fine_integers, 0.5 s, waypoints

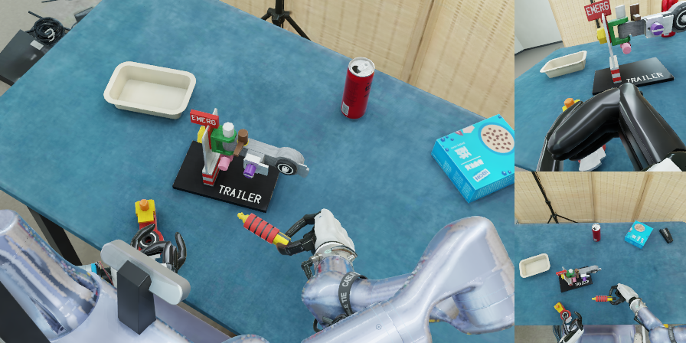R 317 -64 160, -20 91 -37, 94 7 -34, 21, tips -22 95 111, -42 112 137, -31 76 72, -48 78 65, -63 79 55. L 239 142 99, 88 38 -28, 31 -91 -26, 39, tips 11 92 119, 31 123 141, 28 79 84, 44 75 72, 59 76 62. Camera -125 -304 1135, 46 31 -83, 55 -83 0
31696,-6406,16012,-15261,-13073,-6358,2134,-2193,9493,11083,-4215,11157,13711,-3062,7643,7234,-4756,7803,6515,-6267,7932,5468,23942,14223,9938,-22305,-1444,-15804,3924,1066,9164,11869,3089,12257,14071,2849,7910,8370,4369,7460,7237,5887,7598,6191

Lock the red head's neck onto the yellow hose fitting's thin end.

31649,-6371,16004,-15259,-13056,-6372,0,-2245,9435,11207,-4215,11153,13710,-3062,7643,7234,-4755,7803,6514,-6267,7932,5467,24274,18448,7540,-24610,-8313,-11426,4719,1032,9237,11756,3084,12101,14036,2847,7911,8366,4367,7460,7234,5883,7599,6185
